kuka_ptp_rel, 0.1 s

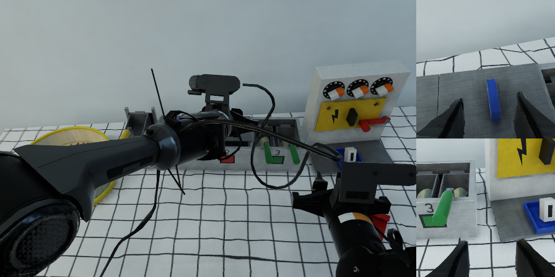R joints 47 93 -27 66 -56 -27, 338 -178 121, 93 -11 -34, -12 -99 1, 31. L joints -38 119 -88 70 25 -84, 494 1 139, 81 -16 -56, -20 -98 0, 33. Camera 5 20 564, 71 3 -70, -1 -100 -5

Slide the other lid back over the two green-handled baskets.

R: PTP_REL {A1 -0.13, A2 -0.01, A3 0.04, A4 -0.19, A5 0.01, A6 0.02}
R: GRIP(32.4)
L: PTP_REL {A1 0.07, A2 0.42, A3 -0.41, A4 -0.18, A5 0.24, A6 0.14}
L: GRIP(32.5)
